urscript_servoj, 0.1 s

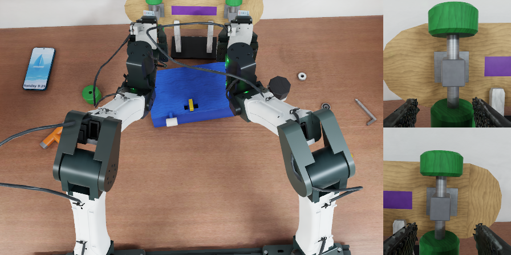R joints 20 121 74 40 24 3, 582 -109 190, 99 -7 -12, -7 -100 2, 48. L joints -15 126 77 40 -11 -1, 605 121 172, 99 -7 -14, -8 -100 -1, 48. Camera 23 20 891, 37 0 -93, -3 -100 -1
servoj([0.3503, 2.1138, 1.2897, 0.6899, 0.4158, 0.0498]) # right
rq_move(121) # right
servoj([-0.2654, 2.1985, 1.3447, 0.6972, -0.1840, -0.0139]) # left
rq_move(121) # left

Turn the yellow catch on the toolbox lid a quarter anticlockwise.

servoj([0.3729, 1.9898, 1.1524, 0.6834, 0.4245, 0.0725]) # right
rq_move(122) # right
servoj([-0.2801, 2.0579, 1.2167, 0.6938, -0.1537, 0.0123]) # left
